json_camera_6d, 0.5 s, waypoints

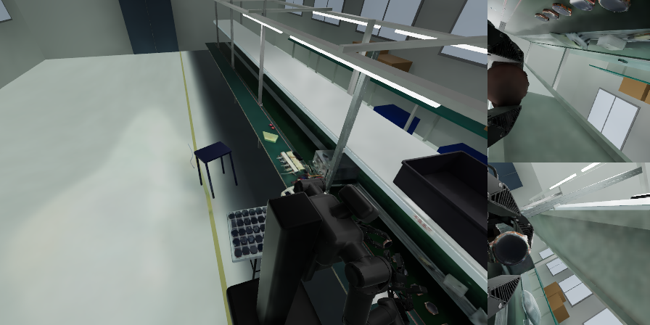R 818 492 1235, 16 -84 52, 90 34 27, 75. L 815 460 1285, 76 35 -55, 18 -92 -34, 56. Camera 1350, 0 -78 -63
{"right": {"position": [0.818, 0.492, 1.235], "rotation": [0.404, -0.427, -0.809, 0.901, 0.338, 0.272], "gripper": 0.075}, "left": {"position": [0.815, 0.460, 1.285], "rotation": [0.629, -0.158, 0.761, 0.181, -0.923, -0.340], "gripper": 0.056}}

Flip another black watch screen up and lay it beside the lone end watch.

{"right": {"position": [0.817, 0.460, 1.272], "rotation": [0.416, -0.421, -0.806, 0.896, 0.339, 0.286], "gripper": 0.075}, "left": {"position": [0.815, 0.460, 1.284], "rotation": [0.630, -0.157, 0.760, 0.180, -0.923, -0.340], "gripper": 0.015}}
